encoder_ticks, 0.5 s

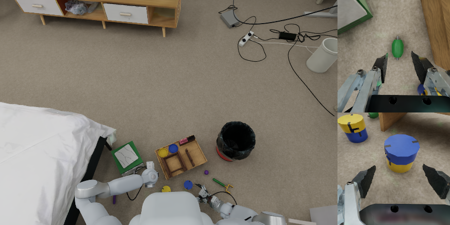R joints -52 41 -48 69 34 35 1, 280 -159 33, 55 67 -50, 77 -64 -1, 84. L joints 14 -55 64 -91 -113 10 -58, 383 122 70, 26 2 -97, 6 -100 0, 44. Camera 46 -5 1562, 50 0 -87, -3 -100 -1
1459,2514,1497,2833,2430,2445,2058,84,2212,1424,2775,1011,759,2159,1386,44

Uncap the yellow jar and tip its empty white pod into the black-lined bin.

1451,2555,1544,2799,2411,2420,2034,85,2212,1424,2775,1011,759,2159,1386,45
